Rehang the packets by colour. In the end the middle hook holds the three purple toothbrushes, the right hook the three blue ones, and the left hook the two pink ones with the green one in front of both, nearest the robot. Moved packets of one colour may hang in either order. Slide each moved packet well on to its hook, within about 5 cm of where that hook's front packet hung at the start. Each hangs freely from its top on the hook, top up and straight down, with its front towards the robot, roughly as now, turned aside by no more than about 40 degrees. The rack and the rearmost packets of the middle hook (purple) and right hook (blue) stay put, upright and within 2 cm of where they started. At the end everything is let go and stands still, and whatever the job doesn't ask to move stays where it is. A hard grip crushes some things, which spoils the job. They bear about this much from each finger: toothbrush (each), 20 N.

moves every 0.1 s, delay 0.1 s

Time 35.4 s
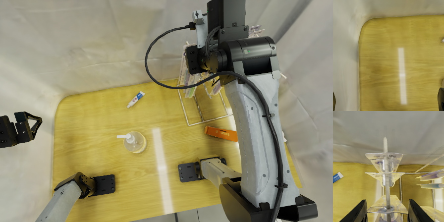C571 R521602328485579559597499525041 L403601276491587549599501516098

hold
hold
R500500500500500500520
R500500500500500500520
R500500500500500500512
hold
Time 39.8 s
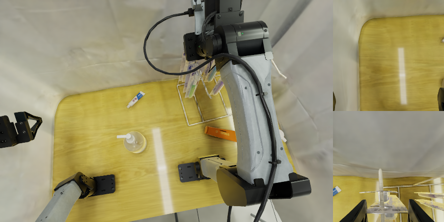C571 R521600338486577563598499522041 L403601276491587549599501516098

R516505497497502500500
R519501496495495500500
R520497496493488501500
R519497486494489501500
R513501473495491501500
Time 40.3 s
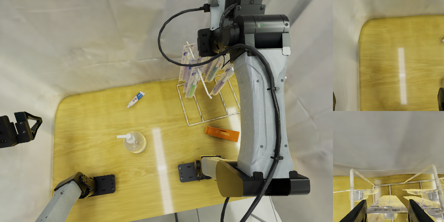C571 R531599340488578562598500519041 L403601276491587549599501516098

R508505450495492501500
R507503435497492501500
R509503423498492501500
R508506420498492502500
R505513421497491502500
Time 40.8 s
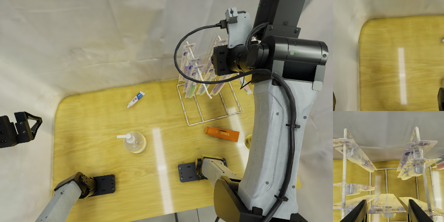C571 R538597322486578561597500522039 L403601276491587549599501516098

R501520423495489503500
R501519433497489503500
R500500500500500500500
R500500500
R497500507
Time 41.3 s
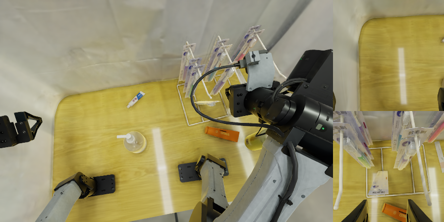C571 R543598301487577562597498523038 L403601276491587549599501516098

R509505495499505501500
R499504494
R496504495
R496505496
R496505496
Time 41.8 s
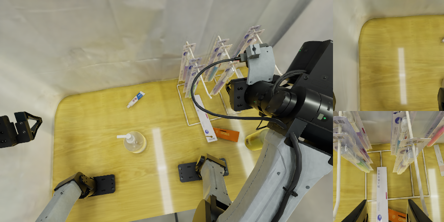C571 R545597303488577563598498520038 L403601276491587549599501516098

R497505496
R497504497
R498503498
R497502499
R498501499
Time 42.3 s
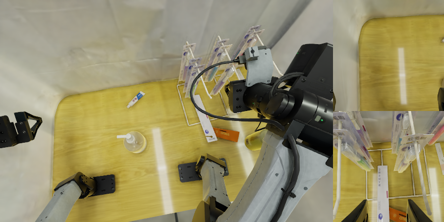C571 R545598302488577562598499520038 L403601276491587549599501516098

R498501499
hold
hold
hold
hold
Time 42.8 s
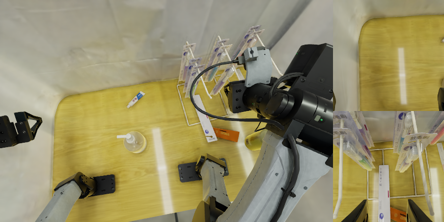C571 R544599302487578562598500521038 L403601276491587549599501516098

hold
L500503503498499500464
L500505507495498500464
L504511516491498499481
L506514522489497498500
L514520529485498499500
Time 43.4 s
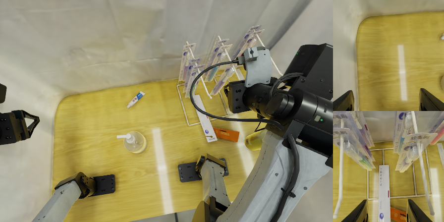C571 R544599302487578562598500521038 L405603279493589545599502513062

L520524532482498501500
L531527535482499505500
L536527535484499508500
L542528531486499512500
L545528528488500514500
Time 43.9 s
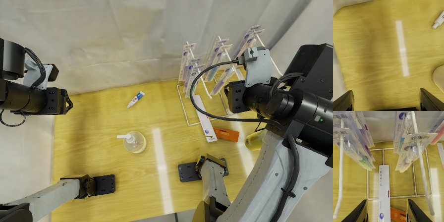C571 R544599302487578562598500521038 L420615294494597522600505502062

L549527522492500517500
L550526518495501518500
L551526512498502519500
L552526509500502519500
L553526503503503520500
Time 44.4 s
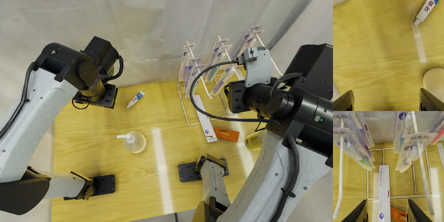C571 R544599302487578562598500521038 L446628302478597511596523488062

L554526499505504520500
L552526493508505519500
L549524490509506518500
L543521491511505515500
L539519494512504512500
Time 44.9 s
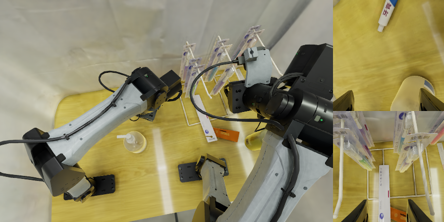C571 R544599302487578562598500521038 L472641298462590520587542476062

L530514497512502509500
L525511498512501507500
L521508501512500506500
L520507502512500505500
L522508505513499503500
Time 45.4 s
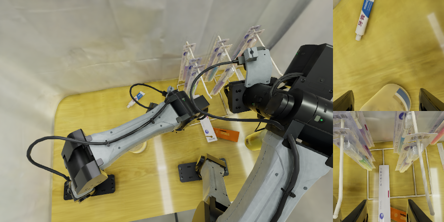C571 R544599302487578562598500521038 L487647294459585532584550476062

L524508506515498502500
L530509509517497499500
L534510511519496497500
L535509513519495495500
L534509515519494493500
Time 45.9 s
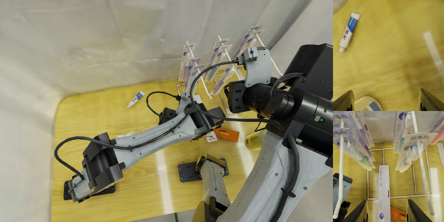C571 R544599302487578562598500521038 L501652295463581545587548485062

L532508515518493492500
L532508515518493492500
L534509514519492490500
L536510513519491489500
L536511511518491487500
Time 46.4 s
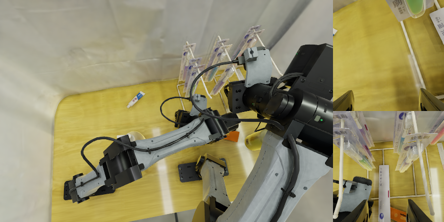C571 R544599302487578562598500521038 L517656299472577557594534500062

L536511511518491486500
L532510509517491487500
L531510508516491487500
L529512506515491487500
L527513505514491488500
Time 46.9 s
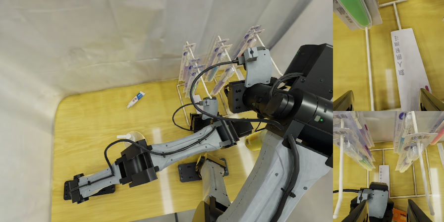C571 R544599302487578562598500521038 L532661301483572567599511513062

L519513505510493492500
L511513505507494495500
L500510505505496500500
L496506504504497502500
L495504504504498503500
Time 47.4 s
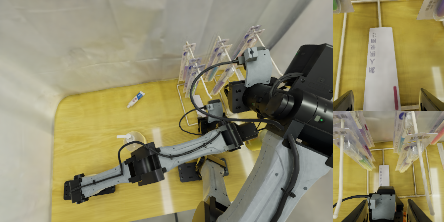C571 R544599302487578562598500521038 L540665302488570571598497519062

L494504503504498504500
L494504503504499505500
L493504503503499505500
L494505502503499505500
L495505501502499504500
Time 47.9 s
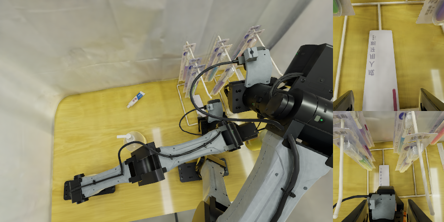C571 R544599302487578562598500521038 L540664302487568572598497520062

L497504500
hold
L500496500
L501496499
L501497499
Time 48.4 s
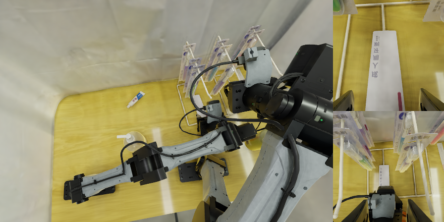C571 R544599302487578562598500521038 L539666303485566573598499521062

L501497499
hold
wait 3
L499504504
L497509508499500499500
L496513512
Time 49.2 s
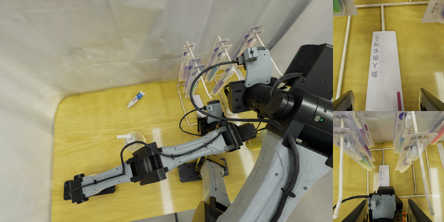C571 R544599302487578562598500521038 L539666303485566573598499521062

L497512513498499499500
L500500514499499496500
L500499515499499496500
L499505513
L498508511
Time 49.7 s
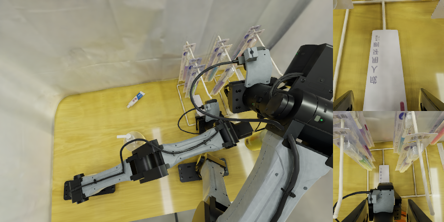C571 R544599302487578562598500521038 L538670306484566573598499522062

L498509509
L497509508497500500500
L498508508497500499500
L498509508497500499500
L498510508497500499500
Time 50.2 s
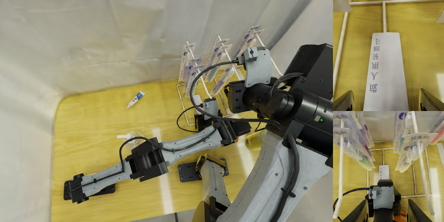C571 R544599302487578562598500521038 L538671308484566573597499522062

L498510506497500500495
L497510505497500500495
L498510503497501501494
L498510503497501501494
L497510503497501501494
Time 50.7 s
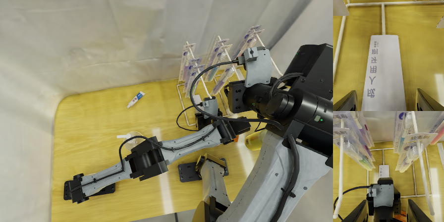C571 R544599302487578562598500521038 L538671309484567573597498523055

L497510503497500501494
L497508503497500500494
L499504502498500500494
L500503500499500500494
L501502499500500500494
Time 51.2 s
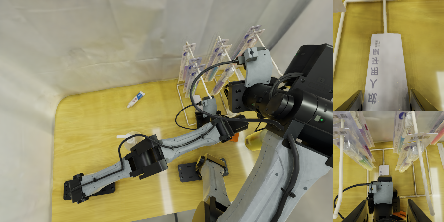C571 R544599302487578562598500521038 L537673310484568571597499523044

L501502499500500500494
L501502499500500500495
L501502499500500500495
hold
L501502499500500500507
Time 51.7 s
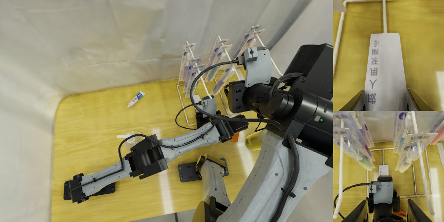C571 R544599302487578562598500521038 L537673310484568571597499523040

hold
hold
hold
L498496498499500501500
L496491497498500502500
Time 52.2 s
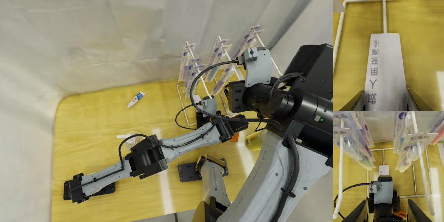C571 R544599302487578562598500521038 L537673310484568571597499523040

L497484494494500497500
L498478492490499492500
L503472484486499484500
L506465478482499477500
L506460473481499475500
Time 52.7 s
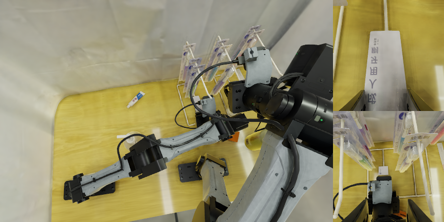C571 R544599302487578562598500521038 L537673307486575565597498523040

L508456473483499474500
L505456474485499476500
L501458475486499478500
L496459474486498481500
L494460473486498482500
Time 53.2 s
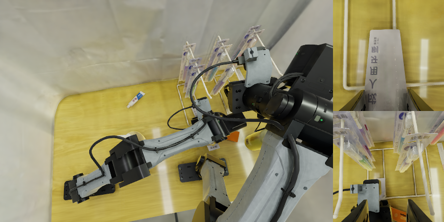C571 R544599302487578562598500521038 L535666296502589545595485526040

L487461471485498485500
L480462468484498488500
L477463470485497490500
L475464471486497492500
L474467475487496493500
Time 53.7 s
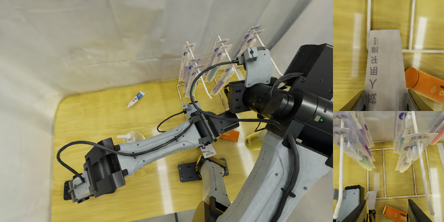C571 R544599302487578562598500521038 L529659285510596527593481531040

L473469478487496493500
L472471482488495494500
L473471484489494494500
L473471487489493494500
L473472489489493494500
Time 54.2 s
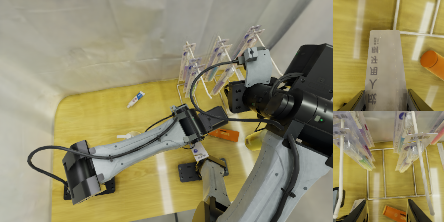C571 R544599302487578562598500521038 L520654278512598512591484539040

L474472496489491493500
L475473501490489492500
L480470509490487490500
L484466514491486488500
L483466523489483487500
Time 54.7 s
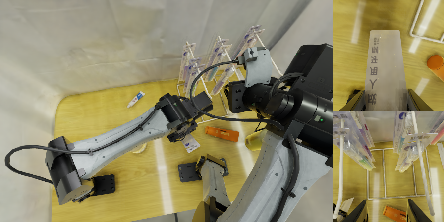C571 R544599302487578562598500521038 L512650281516599501584486552040

L483464531488480485500
L481461538489479483500
L480462539489479482500
L483467533491482484500
L486471527492485486500
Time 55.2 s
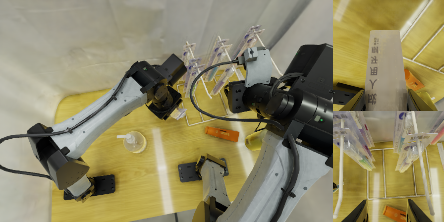C571 R544599302487578562598500521038 L504640299532595496564482575040

L493478518496490489500
L497481513499494492500
L500485505500497494500
L502486502500498495500
L501488499500499496500
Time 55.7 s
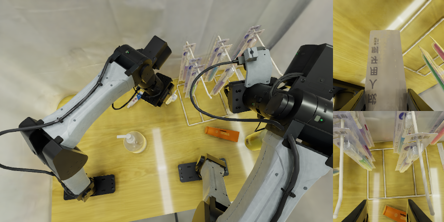C571 R544599302487578562598500521038 L500636306540592496553481582040

L501488499500499496500
L500488499500499496500
L500488499501499496500
L500488500501499497500
L500489499501499497500
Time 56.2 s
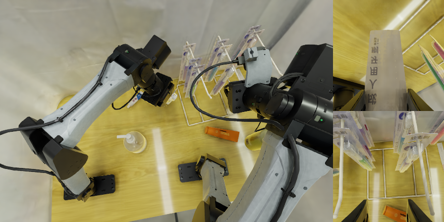C571 R544599302487578562598500521038 L501636306541591495553481583040

L500489499
L499491499
L499492499
L499494499
L500497499
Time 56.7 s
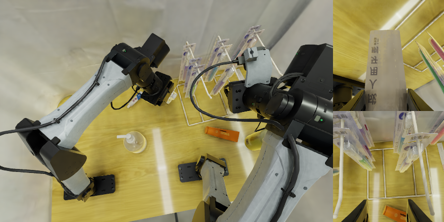C571 R544599302487578562598500521038 L501634306543590496551479583040

hold
L500503500
L500503500
L500503500
L500503500
L500503500
L500503500
L500503500
L500503500
L500503500
L500502500
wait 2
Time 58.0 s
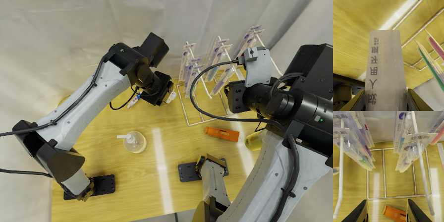C571 R544599302487578562598500521038 L501633306544590496551478583040

hold
R499499494502498495523
R497498488504495490523
R494495483507493487513
R493492482508491485500
R487493487508487488500
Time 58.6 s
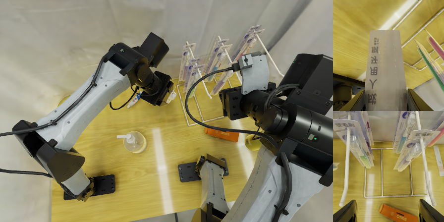C571 R542598298490575565596491525060 L501633306544590496551478583040

R481494491507484491500
R476499496505480495500
R473499498505478497500
R464498497506473499500
R456497495507468501500
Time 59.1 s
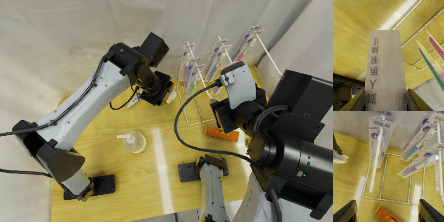C571 R534596293483571568588480543060 L501633306544590496551478583040

R450500492505464503500
R450503491502463505500
R454502490502466505500
R460502489501470505500
R471498493502479503500
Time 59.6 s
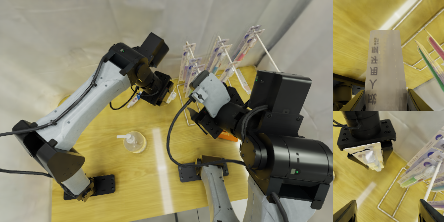C571 R517596290454568557563479575060 L501633306544590496551478583040

R480493496504485502500
R488494500503491502500
R493494501503495502500
R495495502502496502500
R495496501502497502500
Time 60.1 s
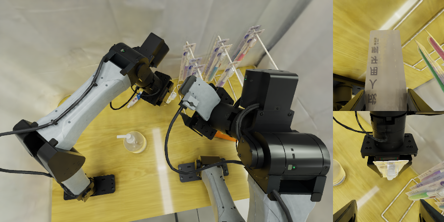C571 R512596289446566552552478582060 L501633306543590496551479583040

R495496501501497502500
R496496501501497502500
R496497501
R498497501
R499498500
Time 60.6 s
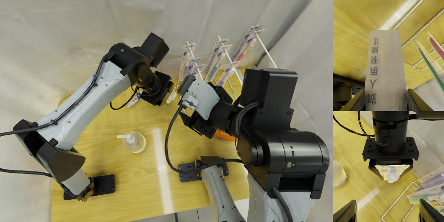C571 R511596289444565551550478584060 L501633306543590496551479583040

R500498500
R500498499
hold
hold
hold
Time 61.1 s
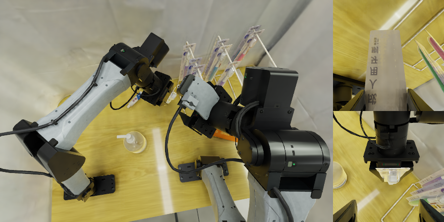C571 R511595289443564551549477584060 L501633306543590496551479583040

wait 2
R499497504504502502500
R497493508509503506500
R494495513508504505500
R491501516504505503500
R486506520499503501500
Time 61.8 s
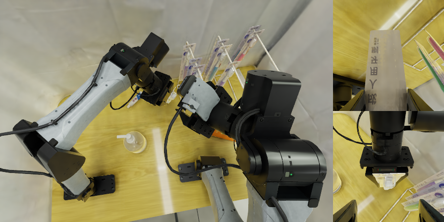C571 R509593290441559556550473582060 L501633306543590496551479583040

R487511524497505500500
R491513523496506500500
R493513520496506499500
R495510513497504499500
R495507508498502500500
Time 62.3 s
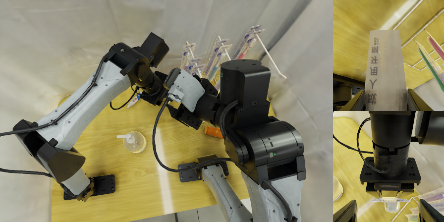C571 R503595294439560552548476584060 L501633306543590496551479583040

R499507506498503500500
R501507505498503500500
R502507505498503499500
R502507505499503499500
R501507505499503499500
R502507505499503499500
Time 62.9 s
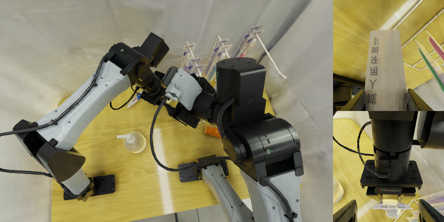C571 R502596295438559552548476585060 L501633306543590496551479583040

R502505504499503499500
R502502503
R501501502
hold
hold
